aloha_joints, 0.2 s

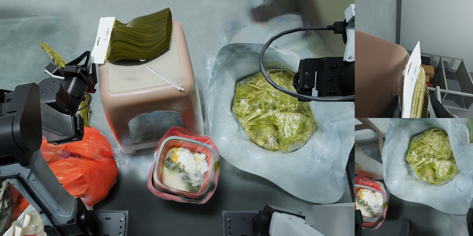R joints -13 77 99 -85 -5 -12, 272 -277 719, 45 -1 -89, 0 -100 1, 98. L joints 12 121 35 79 23 -95, 465 258 490, 97 -21 -11, 13 12 98, 26. Camera 57 -13 1130, 33 1 -95, 0 -100 -1
[0.208, 2.120, 0.618, 1.383, 0.409, -1.666, 0.26, -0.219, 1.351, 1.723, -1.484, -0.090, -0.207, 1.00]

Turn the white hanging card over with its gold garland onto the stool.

[0.205, 2.157, 0.655, 1.368, 0.402, -1.668, 0.27, -0.219, 1.351, 1.723, -1.484, -0.090, -0.207, 1.00]
